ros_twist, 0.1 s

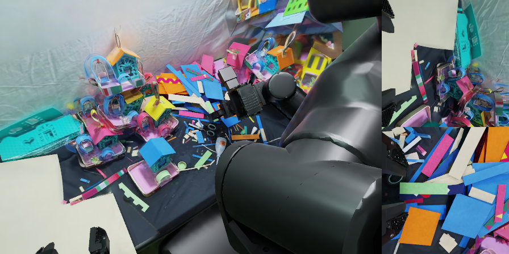R 304 -176 68, 41 -19 -89, -29 -96 7, 43. L 258 433 152, 75 -33 -58, -37 -93 4, 82. Camera 46 362 805, 32 -46 -83, -69 -71 13

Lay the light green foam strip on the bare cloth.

right_twist: {linear: {x: -0.002, y: 0.020, z: -0.008}, angular: {x: 0.00, y: 0.00, z: 0.00}}
right_gripper: {position: 0.043}
left_twist: {linear: {x: 0.000, y: 0.000, z: 0.000}, angular: {x: 0.00, y: 0.00, z: 0.00}}
left_gripper: {position: 0.082}
